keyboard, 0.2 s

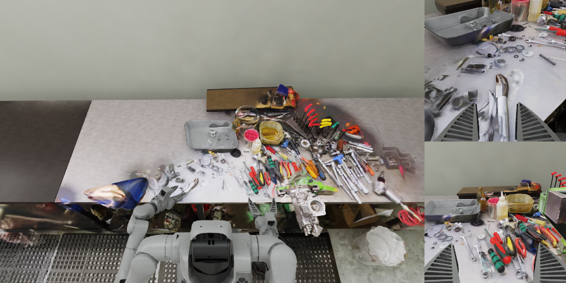R 241 1227 406, -1 37 93, 100 2 0, 119. L -212 1347 505, 46 64 61, 79 1 -61, 58. Camera 1429, -1 84 53, 100 2 0

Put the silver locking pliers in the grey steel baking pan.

L> d3 f5 w1 k1 e1
